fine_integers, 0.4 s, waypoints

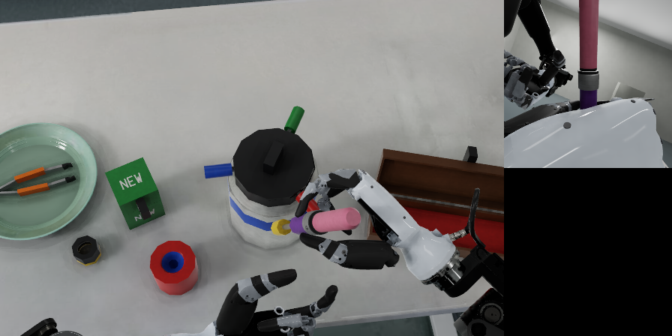R 342 -10 256, -18 95 25, 92 7 39, 17, tips -26 119 184, -32 163 205, -38 125 157, -59 130 148, -79 136 140. L 267 -8 284, 46 -61 65, -15 -77 -62, 48, tips 9 108 196, 10 188 202, 23 127 151, 45 133 145, 66 138 140. Camera 82 64 888, 47 -4 -88, -8 -100 0
34190,-1036,25582,-6957,-13105,-15001,1652,-2608,11950,18422,-3239,16266,20532,-3825,12488,15713,-5863,13044,14837,-7896,13645,14031,26709,-793,28429,-7698,10625,-28273,4754,935,10813,19646,1029,18833,20232,2290,12708,15062,4452,13290,14538,6593,13773,14032

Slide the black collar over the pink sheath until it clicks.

34177,-1035,25563,-6960,-13102,-14995,33,-2614,11898,18453,-3239,16277,20535,-3825,12488,15713,-5863,13044,14837,-7895,13645,14031,27173,1357,22311,-2303,14133,-25463,5272,938,10856,19647,1037,18784,20239,2290,12708,15062,4452,13290,14538,6593,13773,14030
